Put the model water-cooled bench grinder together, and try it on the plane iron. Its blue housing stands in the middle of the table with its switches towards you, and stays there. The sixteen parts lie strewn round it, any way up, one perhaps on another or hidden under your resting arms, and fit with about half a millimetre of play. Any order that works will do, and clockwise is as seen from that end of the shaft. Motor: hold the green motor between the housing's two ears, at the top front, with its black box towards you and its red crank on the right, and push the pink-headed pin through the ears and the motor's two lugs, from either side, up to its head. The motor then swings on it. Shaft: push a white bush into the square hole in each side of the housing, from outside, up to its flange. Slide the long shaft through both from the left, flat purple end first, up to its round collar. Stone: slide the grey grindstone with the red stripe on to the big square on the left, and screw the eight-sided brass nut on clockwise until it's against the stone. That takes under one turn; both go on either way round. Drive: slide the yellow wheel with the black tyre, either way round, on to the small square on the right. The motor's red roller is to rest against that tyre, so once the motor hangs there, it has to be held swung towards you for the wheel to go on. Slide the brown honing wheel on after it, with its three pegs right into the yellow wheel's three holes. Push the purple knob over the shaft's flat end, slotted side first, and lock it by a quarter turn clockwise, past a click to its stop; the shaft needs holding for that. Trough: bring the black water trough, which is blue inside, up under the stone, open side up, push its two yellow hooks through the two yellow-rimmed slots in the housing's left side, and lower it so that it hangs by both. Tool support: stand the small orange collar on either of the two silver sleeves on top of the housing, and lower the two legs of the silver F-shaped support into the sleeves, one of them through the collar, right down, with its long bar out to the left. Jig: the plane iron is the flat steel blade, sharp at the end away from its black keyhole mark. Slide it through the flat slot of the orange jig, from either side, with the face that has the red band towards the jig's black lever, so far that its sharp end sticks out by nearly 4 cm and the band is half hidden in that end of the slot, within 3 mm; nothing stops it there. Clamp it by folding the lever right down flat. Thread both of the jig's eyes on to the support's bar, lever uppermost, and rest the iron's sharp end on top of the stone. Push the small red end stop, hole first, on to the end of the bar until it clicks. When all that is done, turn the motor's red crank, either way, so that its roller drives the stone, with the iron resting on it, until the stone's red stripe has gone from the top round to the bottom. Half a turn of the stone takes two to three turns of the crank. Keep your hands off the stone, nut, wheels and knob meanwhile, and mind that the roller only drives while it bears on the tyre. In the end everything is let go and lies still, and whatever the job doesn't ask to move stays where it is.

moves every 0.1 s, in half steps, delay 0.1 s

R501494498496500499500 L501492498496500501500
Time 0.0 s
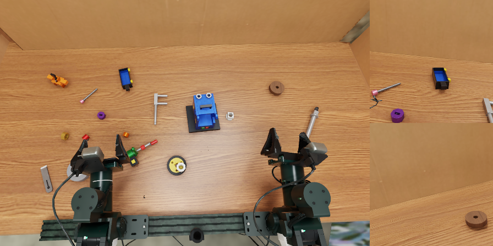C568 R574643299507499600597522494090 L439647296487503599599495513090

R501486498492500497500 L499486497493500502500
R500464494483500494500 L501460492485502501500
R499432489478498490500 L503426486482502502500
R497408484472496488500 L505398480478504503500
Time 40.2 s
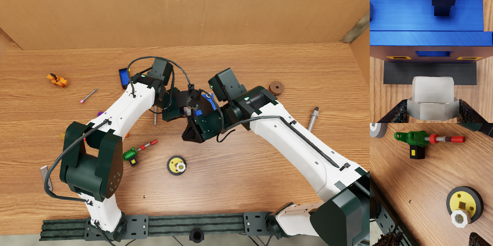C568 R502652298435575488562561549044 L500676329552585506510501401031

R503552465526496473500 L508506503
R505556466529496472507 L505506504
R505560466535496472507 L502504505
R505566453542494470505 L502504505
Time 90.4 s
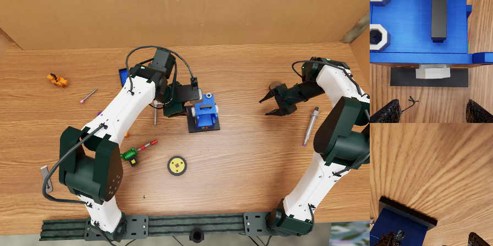C568 R575679335443582501543531415043 L502667329551586506511500401043

R574488500526478467495
R580490500527474465495
R571486501524476468500
R578482499522476465500
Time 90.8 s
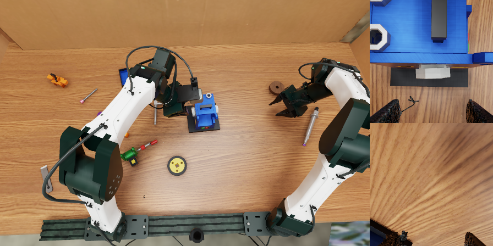C568 R585682334453588503554532422039 L502667329551586506511500401043

R583482499524474462500
R574480500522476465500
R580478494519474464500
R585478493517472462500
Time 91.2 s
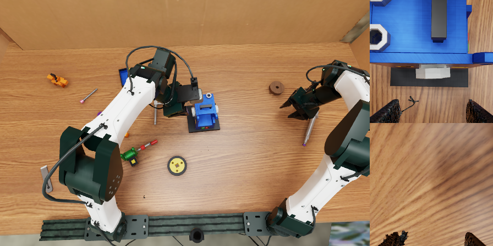C568 R596684333465593505565528430039 L502667329551586506511500401043

R580476494517474463500
R584474489514474460500
R582472488511474462500
R580470489511476462500
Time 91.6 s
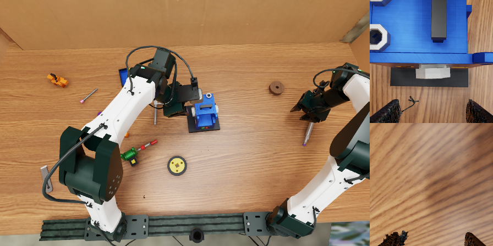C568 R608686331477597506576522438039 L502667329551586506511500401043

R559468495510482470500
R551466494509484474500
R546466497508486475500
R546466497508486477500
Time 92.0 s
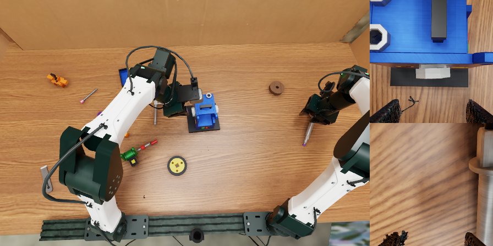C568 R617687328489599505584512446039 L502667329551586506511500401043

R541464497507488479500
R535464502509490480500
R530464504508492482500
R528462503508492484500
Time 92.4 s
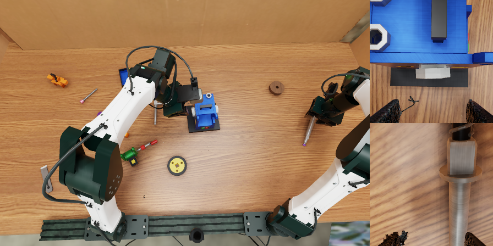C568 R622687326495600504586507450039 L502667329551586506511500401043

R528462503508492484500
R530462504508492482500
R528462505510494484500
R521462507509496486500
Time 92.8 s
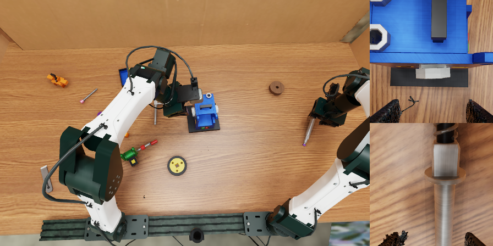C568 R624687325497600503588504453039 L502667329551586506511500401043

R516462508510498489500
R511462510510498489500
R511462510510498489500
R511462510510498489500
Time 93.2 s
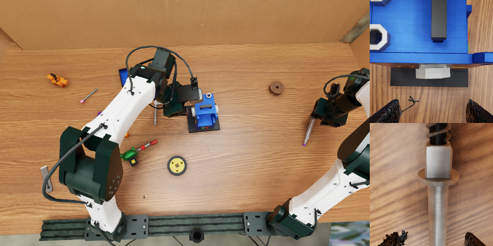C568 R626687325499600503588503453039 L502667329551586506511500401043

R511462510510498491500
R509468510507498492500
R506482506504498495500
R503494503
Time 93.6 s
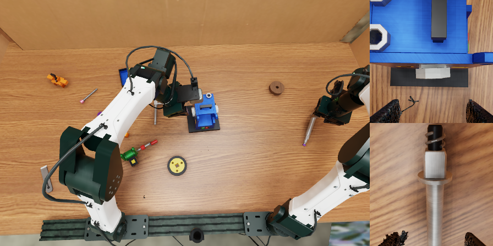C568 R627683326502600507589501454039 L502667329551586506511500401043

R502496505
R501496504
R501496504
R501496504
R501496504
R501496504
R501496504
R501496504
R501496503
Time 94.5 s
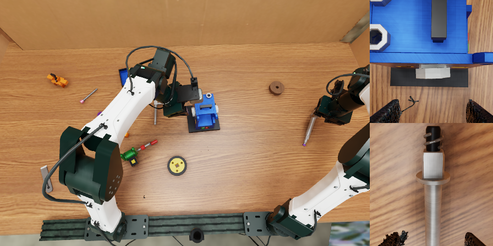C568 R627683326503600507589500455039 L502667329551586506511500401043

hold
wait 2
R497502503503500497500
R494504504506498494500
R491510501513498487500
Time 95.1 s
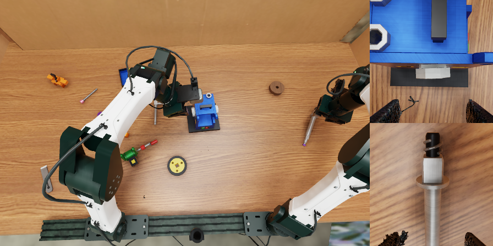C568 R628682327505599510589500455039 L502667329551586506511500401043

R485520488512498483500
R478528478516498478500
R476530473517498474500
R471526461517500474500
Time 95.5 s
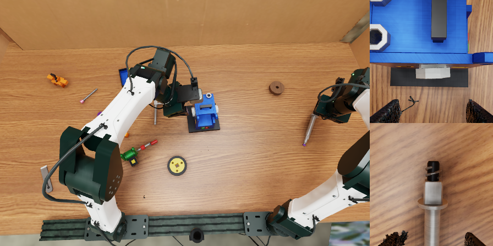C568 R628681330518595526590495456039 L502667329551586506511500401043

R472526459514500477500
R476526460508502484500
R479528461504502489500
R481528464503502491500
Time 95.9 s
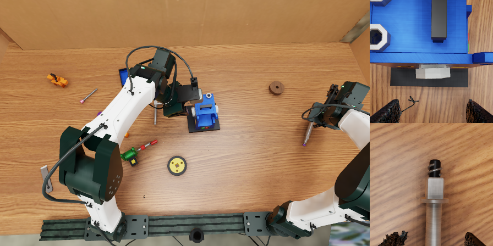C568 R626681328531587538589488456039 L502667329551586506511500401043

R481526464505502491500
R481524468502502494500
R483526469499502497500
R484526473499502497500
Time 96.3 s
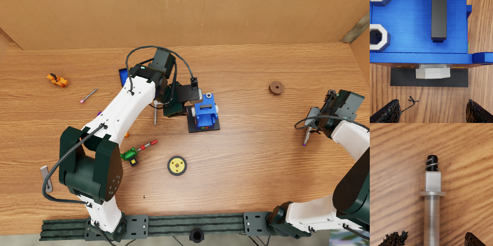C568 R625681325537582545588485455039 L502667329551586506511500401043

R485526476
R484526478
R488526481495502502500
R489526482495502502500
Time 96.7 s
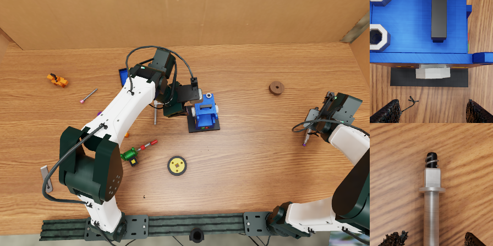C568 R624681324539580546588484454039 L502667329551586506511500401043

R489526482494502504500
R489526482492502504500
R490520486495502502500
R493516489
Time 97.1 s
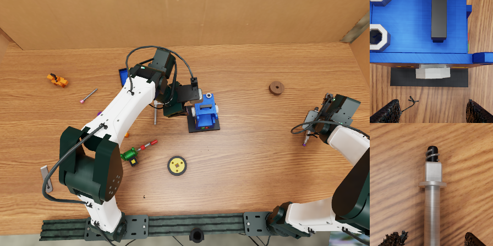C568 R623682323539580545588484454039 L502667329551586506511500401043

R496510492
R501504498
hold
hold
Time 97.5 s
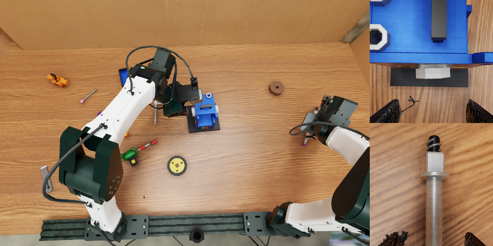C568 R622684321538581544587484454039 L502667329551586506511500401043

R512518508
R520532515499502502500
R523546514
R517536512
R521518518
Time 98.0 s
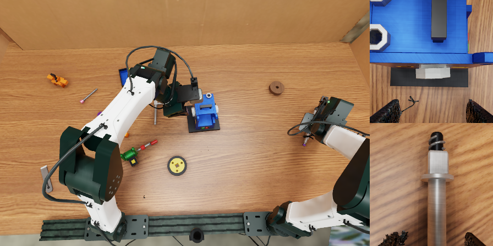C568 R623689323538582543587484454039 L502667329551586506511500401043

R524510523
R524512523
R518510517
R518510517
